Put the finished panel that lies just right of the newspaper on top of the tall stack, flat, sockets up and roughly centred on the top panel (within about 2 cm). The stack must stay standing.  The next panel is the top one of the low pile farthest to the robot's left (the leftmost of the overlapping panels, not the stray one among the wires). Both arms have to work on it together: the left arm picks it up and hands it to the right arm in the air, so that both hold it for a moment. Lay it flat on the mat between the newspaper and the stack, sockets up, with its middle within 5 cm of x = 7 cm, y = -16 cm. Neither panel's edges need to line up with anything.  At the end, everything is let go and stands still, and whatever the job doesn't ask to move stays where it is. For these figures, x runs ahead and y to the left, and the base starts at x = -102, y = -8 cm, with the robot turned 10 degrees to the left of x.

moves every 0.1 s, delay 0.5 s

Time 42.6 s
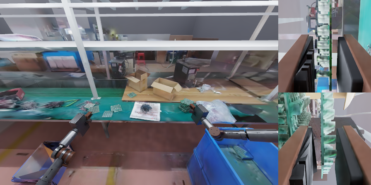C533 R616640408487498599500400498011e673587305 L406637384520500598499600501012e386653236 E500534

R500503500
R500502500
hold
hold
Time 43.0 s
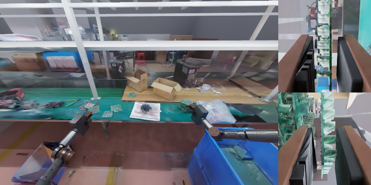C533 R616641408487498599500400498011e673588305 L406637384520500598500600501012e386653236 E500534

hold
hold
R500500500499500501514
R500501500499499501514
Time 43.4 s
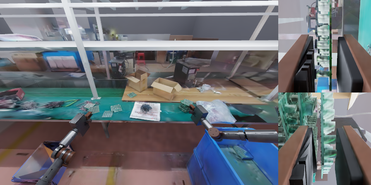C533 R616641408487498599500400498011e672588306 L406637384520500598500600501012e386653236 E500534

R500500500500500500505
hold
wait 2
R501500496
R501500492
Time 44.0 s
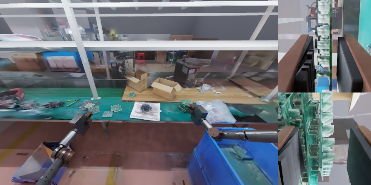C533 R616642408487499599500400499025e672588306 L406637384520500598500600501012e386653236 E500534

R501501493
R501500494
R501500493
R501501492
R501501493
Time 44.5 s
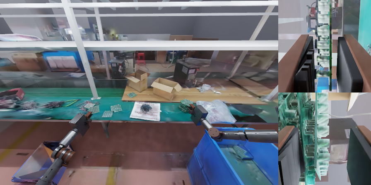C533 R616641408487498599501400499025e672588305 L406637384520500598500600501012e386653236 E500534

R501500495
R501500495500500500513
R501500495500500500513
R501500495
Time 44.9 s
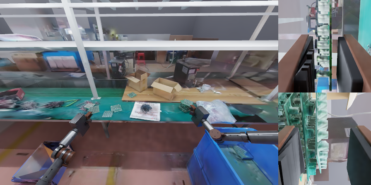C533 R616641404487499599501400499025e674588304 L406637384520500598500600501012e386653236 E500534

R501500496
R501500497
R500500497
R500500497
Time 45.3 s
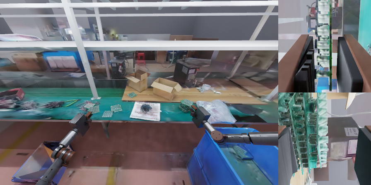C533 R616641402487499599501400499038e675588303 L406637384520500598500600501012e386653236 E500534

R500500497
R501496495
R501493494
R501495496
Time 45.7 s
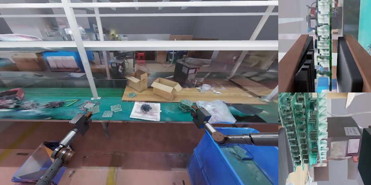C533 R617641401487499599501400499038e675587303 L406637384520500598500600501012e386653236 E500534

hold
hold
hold
L518505504499502500500e507502505
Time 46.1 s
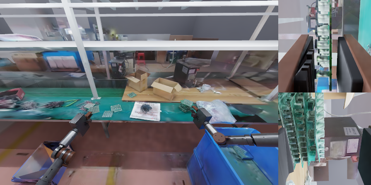C533 R617640399486499599501400499038e676587302 L406637384520500598500600501012e386653236 E500534

L567515512498509498500e521504519
L627518516498517497500e536505534
L669508509499524498500e546503545
L606499502500515499500e529501528
L604489491502515500500e528498526
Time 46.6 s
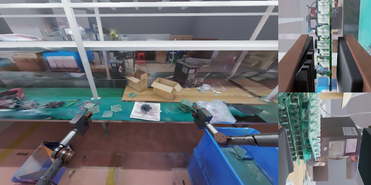C533 R617640398486499599501400499038e676586302 L409637384521500598499600500012e389653239 E500534

L630485480504520502500e535495532
L604480480505517501500e529495526
L540490491503506500500e511497511
L507498498
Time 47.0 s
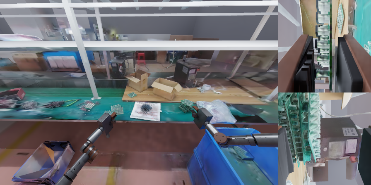C533 R617640398487498599501400499038e677586302 L458643388544501590502600497012e400654250 E500534

hold
hold
hold
hold
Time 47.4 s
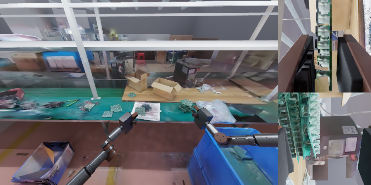C533 R618639398487499599500400499038e677586302 L500636381563497578502600502012e411653259 E500534

hold
R487503500500498500500e496504503
R448509498499492499500e483515513
R401513493497486499500e466526523
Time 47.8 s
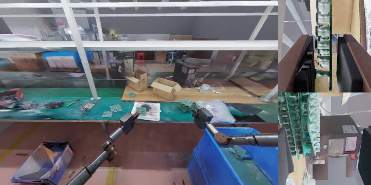C533 R617639398487499599500400499038e677586302 L500637381562497578501600503012e412653260 E500534

R366511482497481500500e450535528
R347503468498477501500e439538527
R346493456499477502500e434537523
R362484450501479502500e436532516
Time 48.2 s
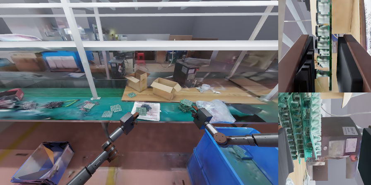C533 R613641398484499599500400499038e674588303 L500637381562497578501600503012e412653260 E500534

R392481453501483502500e447523510
R435486469501490502500e466513505
R475494487500496501500e487505502
R496499497
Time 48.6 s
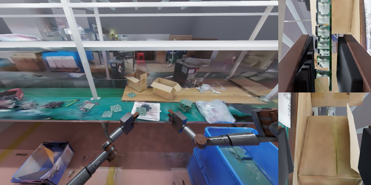C533 R556644389456503590497400502038e654601314 L499637381562497578501600503012e412653260 E500534

hold
hold
hold
R498499504
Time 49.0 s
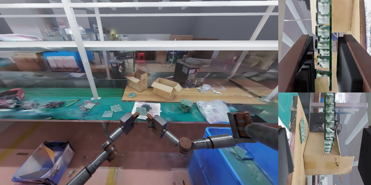C533 R517638373438500579500400500038e635610318 L499637381562497578501600502012e412653260 E500534

R496499506
R495499506
R496499506
R497498505
R497499504501500501495
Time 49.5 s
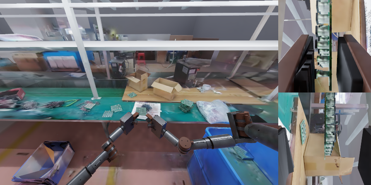C533 R517638373438501579500400501038e635610318 L500637381562497578501600502012e412653260 E500534

R497500504500500501495
R497500504500500500495
R497499504
R498500503
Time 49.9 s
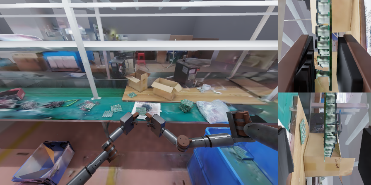C533 R516637376438501579499400500038e634610319 L500637381562497578501600502012e412653260 E500534

R498500502
R498500502
R498500502
R499499502
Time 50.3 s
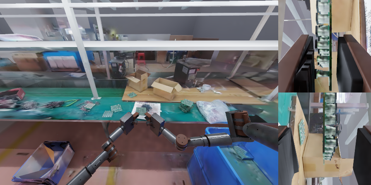C533 R515637378438500579500400500031e632610319 L500637381562497578501600502012e412653260 E500534

R499499502
R498500502
R498500502
R499500502
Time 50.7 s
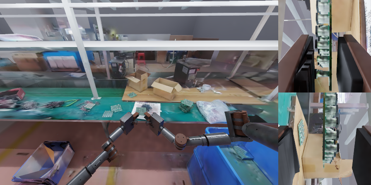C533 R514637379438500579500400500031e632610320 L500637381562497578501600502012e412653260 E500534

R499500502
R498500501
R498500501
R499500502
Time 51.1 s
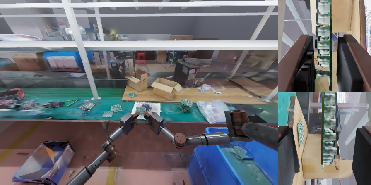C533 R513637380438500579500400500031e631610320 L500637381562497578501600502012e412653260 E500534

R499500502
hold
R499500501500500500495
R500500501500500500495
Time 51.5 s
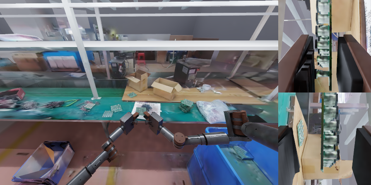C533 R513637380438500579500400500031e631610320 L500637381562497578501600502012e412653260 E500534

R500499500500500500490
R500500500500500500490
R499500500500500500490
R500500500500500500491
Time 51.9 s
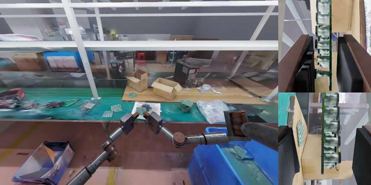C533 R513637381438500579500400500030e630609320 L500637381562497578501600503012e412653260 E500534

R500500500500500500493
R500500500500500500494
R500500500500500500495
R500500500500500500495
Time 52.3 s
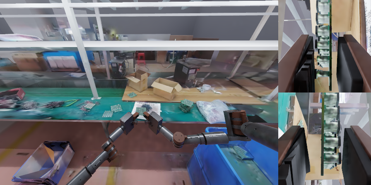C533 R512637381438500579500400500015e630609320 L500637381562497578501600503012e412653260 E500534

R500500499500500500505
hold
hold
hold
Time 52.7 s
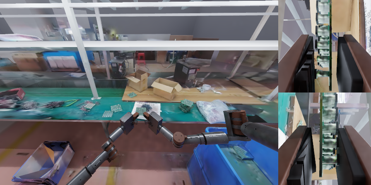C533 R512637381438500579500400500012e630609320 L500637381562498578502600502012e412653260 E500534

L500501500500500501526
L500500500500500501526
L500500500499500499510
hold
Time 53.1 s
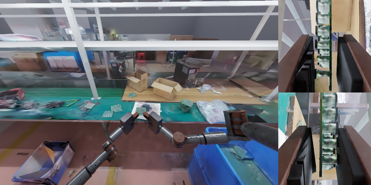C533 R512637381438500579500400500012e630609320 L500637381562498578502600502012e412653260 E500534

hold
hold
L497500497
L494500493
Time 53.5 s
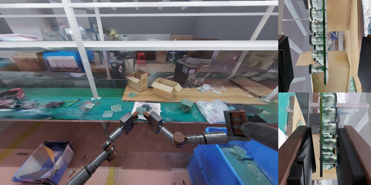C533 R512637381439500579500400500012e630609320 L499638381562498578500600502038e411653260 E500534

L494500492
L495501493
L495500494500501500508
L496500494500501500508
L496500495
L496500495
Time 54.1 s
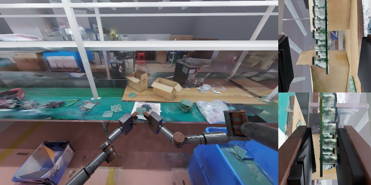C533 R512637381439500579500400500012e630609320 L498637379562498578500600502038e409653259 E500534

L497499496
L498500496
L498500497
L495496495
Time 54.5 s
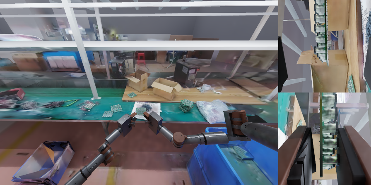C533 R512637381439500579500400500012e630609320 L496637377563498578500600502046e406654257 E500534

L493493492
L495494492
L498497496
hold
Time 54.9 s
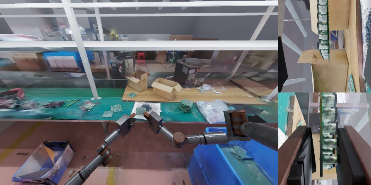C533 R512637381439500579500400500012e630609320 L494637375563498578500600502046e404654256 E500534

hold
hold
R504504504499499498500e505493503
R518514514496496494500e516475510
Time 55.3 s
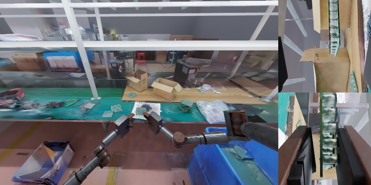C533 R512637381439500579500400500012e630609320 L492635372563498578500600502046e401654255 E500534

R541523528493496489500e529454516
R570526543490499485500e539437516
R595521550487503485500e545427509
R612510552486507488500e547426500
R612498545487511492500e543434491
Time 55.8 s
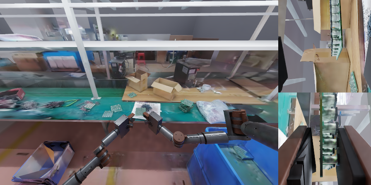C533 R513639382437503577498400502012e632606321 L492635372563498578500600502046e401654255 E500534

R596491533490512496500e534449487
R560491519494508499500e521469490
R525495508498503499500e508488495
R505498502
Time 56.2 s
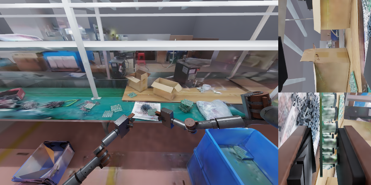C533 R545650397439530574479405521012e647582325 L492635372563498578500600502046e401654255 E500534

hold
hold
hold
R499503502
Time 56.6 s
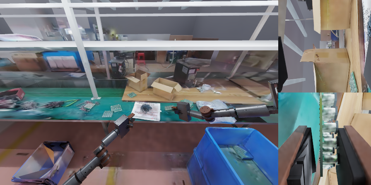C533 R579649409452543576477410536012e660563322 L492635372563498578500600502046e401654255 E500534

R498505504
R498506504
R499506503
R499505503
R499504503
R499504503
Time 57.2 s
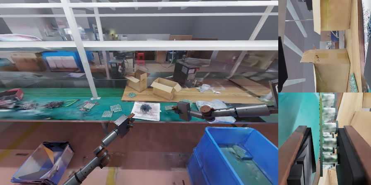C533 R579649409452543576477410537012e660563322 L492635372563498578500600502046e401654255 E500534

R499504502
R499504502
R499504502
R499503502
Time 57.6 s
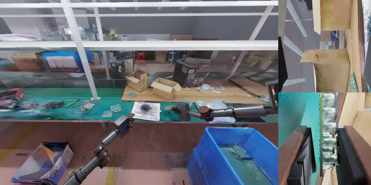C533 R579651411452543576477410537012e659565322 L492635372563498578500600502046e401654255 E500534

R499502501
R500502501
R500502501
R499502502
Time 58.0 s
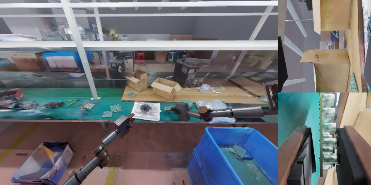C533 R578653412452543576477410537012e658567323 L492635372563498578500600502046e401654255 E500534

R499502501
hold
R500502501
R500502501
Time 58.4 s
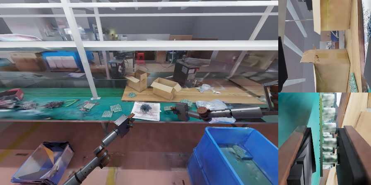C533 R578654412452543576477410537012e657568323 L492635372563498578500600502046e401654255 E500534

R500503501
R500503501
R500503500
R500502500
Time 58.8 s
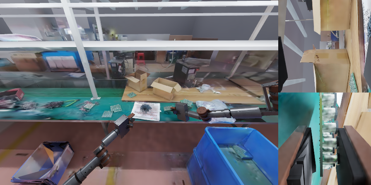C533 R578655413452543576477410537012e657568323 L492635372563498578500600502046e401654255 E500534

hold
hold
hold
hold
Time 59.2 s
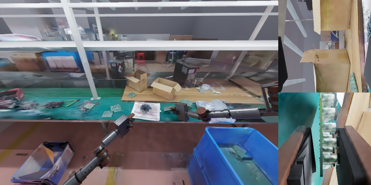C533 R578656413452543576477410537012e657569323 L492635372563498578500600502046e401654255 E500534

hold
R500501500500500500540
R500501500500500500540
R500500500500500500540
R500500500500500500520
R500500500500500500506
hold
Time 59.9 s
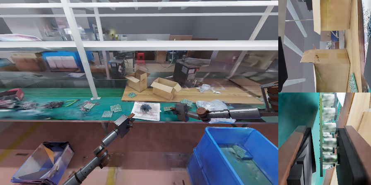C533 R578656413452543576477410537021e657570323 L492635372563498578500600502046e401654255 E500534

hold
hold
R503500495
R506500491
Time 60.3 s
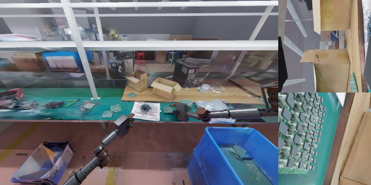C533 R578656413452543576477410537071e657570323 L492635372563498578500600502046e401654255 E500534

R506500489
R508500490
R507500489
R507500489
R505500493
R505495494
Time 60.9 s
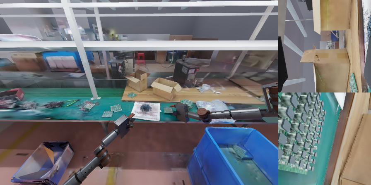C533 R578656411451543576478410536071e658569322 L492635372563498578500600502046e401654255 E500534

R505491493
R505489493
R503488495
R502487497
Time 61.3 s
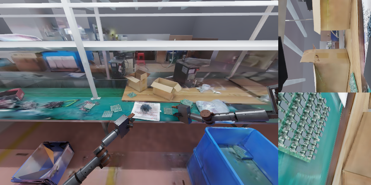C533 R581655407451543576478410537071e662568320 L492635372563498578500600502046e401654255 E500534

R502486498
R502485498
R502486498
R502492499
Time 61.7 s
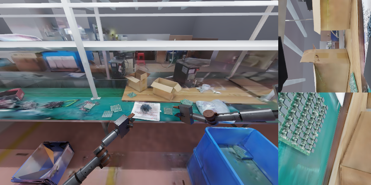C533 R582652404451543576477410536071e664566318 L492635372563498578500600502046e401654255 E500534

R501498500
hold
hold
hold
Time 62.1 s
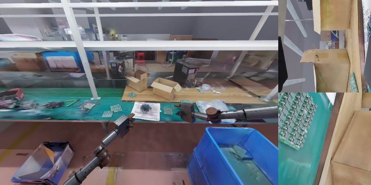C533 R583647403451543576477410536071e666561317 L492635372563498578500600502046e401654255 E500534

hold
hold
hold
hold
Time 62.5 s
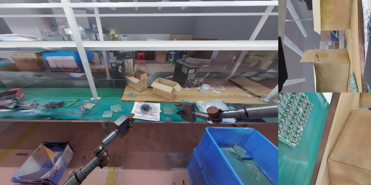C533 R583645403451543576477410536071e666560317 L492635372563498578500600502046e401654255 E500534

hold
hold
hold
hold
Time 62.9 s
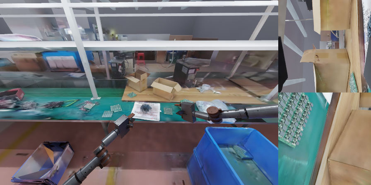C533 R583645403451543576477410536071e666560317 L492635372563498578500600502046e401654255 E500534

hold
hold
